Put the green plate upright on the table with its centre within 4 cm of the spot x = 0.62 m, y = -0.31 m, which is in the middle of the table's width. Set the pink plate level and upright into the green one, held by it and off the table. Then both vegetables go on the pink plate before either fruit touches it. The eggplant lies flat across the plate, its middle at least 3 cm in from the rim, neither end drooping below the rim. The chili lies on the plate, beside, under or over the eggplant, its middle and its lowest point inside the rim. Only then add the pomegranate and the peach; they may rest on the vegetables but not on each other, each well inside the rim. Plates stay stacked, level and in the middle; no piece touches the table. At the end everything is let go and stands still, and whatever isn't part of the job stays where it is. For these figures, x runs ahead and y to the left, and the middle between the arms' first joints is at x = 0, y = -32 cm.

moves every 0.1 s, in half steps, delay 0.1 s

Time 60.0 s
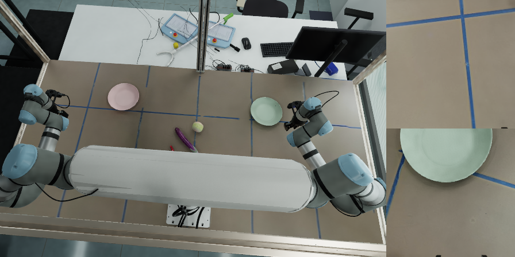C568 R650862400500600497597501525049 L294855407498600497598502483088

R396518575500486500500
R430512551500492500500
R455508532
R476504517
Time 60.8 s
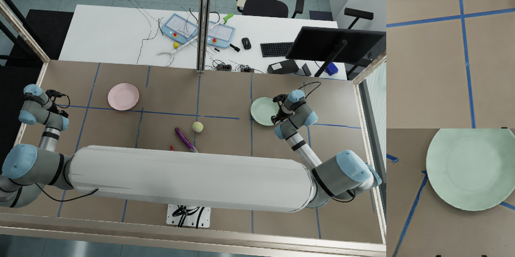C568 R635865411500600498595501531049 L294855407498600497598502483088

hold
hold
hold
R480504500500494500538
R456508501500488500538
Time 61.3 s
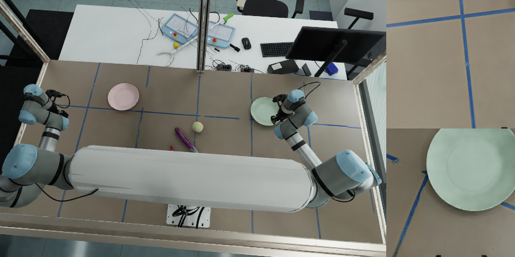C568 R634865411500600497595501531049 L294855407498600497598502483088

R410516503500478500538
R369522504502468502538
R329528504502460502527
R301534506502452502512
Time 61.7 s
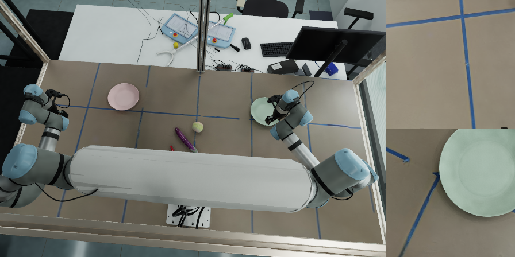C568 R626867411500600497592501538081 L294855407498600497598502483088

R281536506502448502500
R269538506502446502500
R267540506502444500500
R263542504500444500500
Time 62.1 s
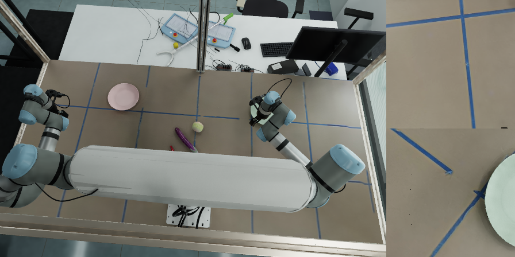C568 R601871412500600498582501557087 L294855407498600497598502483088

R263542504500444500500
R263542504500444500500
R263542504502444500500
R263542504502444502500
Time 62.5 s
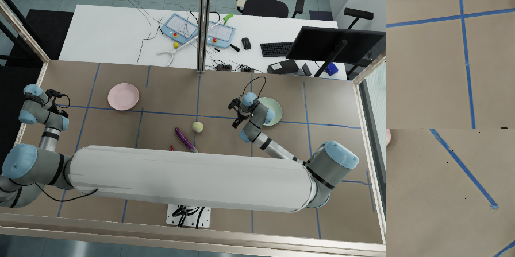C568 R573876413500600499567501574087 L294855407498600497598502483088

R261540505502444502500
R261540505502444502500
R271538505502446502500
R285536504500448500500
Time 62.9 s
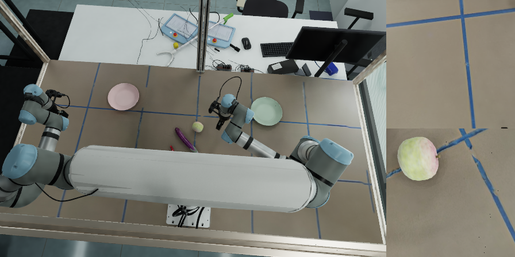C568 R545881414500600499548500588087 L294855407498600497598502483088

R319530504500456500500
R351524502500464500500
R398516502500476500500
R436508500500486500500
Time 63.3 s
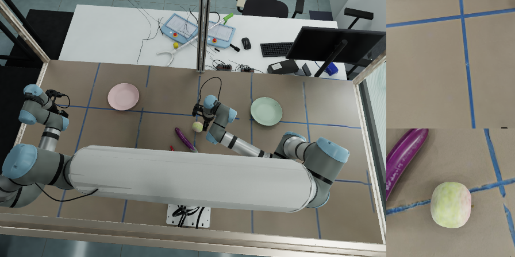C568 R522885414500600500531500595087 L294855407498600497598502483088

R464504500500492500500
R482502500
R490500501
R494500501
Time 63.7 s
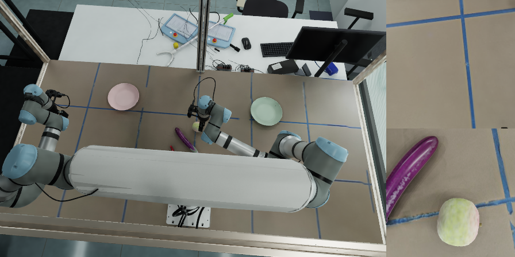C568 R517886414501600499527500596087 L294855407498600497598502483088

R496498500
hold
hold
hold
